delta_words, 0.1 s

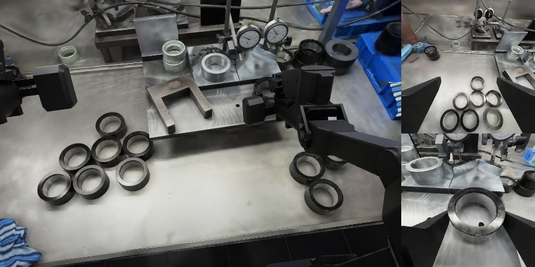R 167 522 447, -23 51 83, 96 1 27, 71. L -289 338 309, -12 62 78, 99 -1 16, 86. Camera 628, -1 84 54, 100 1 0

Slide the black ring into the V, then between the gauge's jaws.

R left 1 down 2 tipaway 1 close 12 L right 0 tipaway 0
